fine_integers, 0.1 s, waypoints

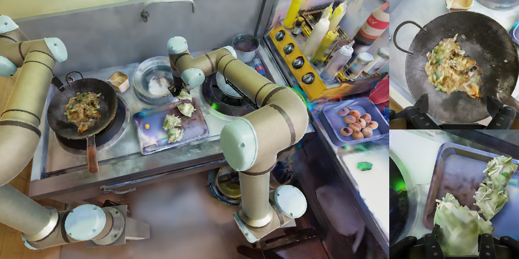R 554 -14 179, 1 0 -100, -45 89 -1, 49. L 577 549 291, 0 -1 -100, -64 -77 0, 87. Camera -105 -26 1051, 47 -3 -88, -9 -100 -2
55363,-1435,17945,-7237,30451,-71,4948,57685,54904,29127,29529,-10589,64,8683

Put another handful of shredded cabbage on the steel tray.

55466,3398,16703,-6687,30628,-73,1094,57691,54900,29113,29527,-10572,59,8745
